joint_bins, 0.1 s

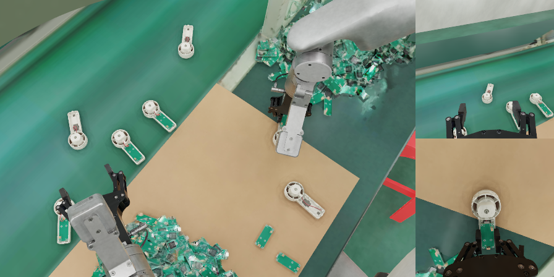R joints 87 38 -128 -91 8 13 49, 385 -197 27, 0 0 -100, 79 62 -1, 18. L joints 20 14 1 -120 -11 23 -4, 467 219 215, 96 -15 -24, -16 -99 -2, 71. Camera 219 182 804, 29 -25 -92, -65 -76 0

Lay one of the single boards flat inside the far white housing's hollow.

128 128 128 128 128 128 129 41 128 128 128 128 128 128 128 255
